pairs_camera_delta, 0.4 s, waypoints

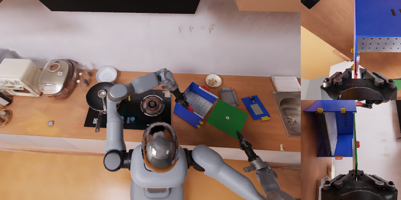R 595 222 1091, -31 -82 48, -2 -50 -87, 4. L 273 57 1165, 60 73 31, 63 -68 37, 18. Camera 1257, -2 -49 -87

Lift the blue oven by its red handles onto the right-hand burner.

R: position x=-2 y=-5 z=+1 rotation rx=+0.1 ry=+0.1 rz=+0.0 grip=-4 | L: position x=+4 y=+3 z=+3 rotation rx=-0.2 ry=+0.1 rz=-0.4 grip=-3
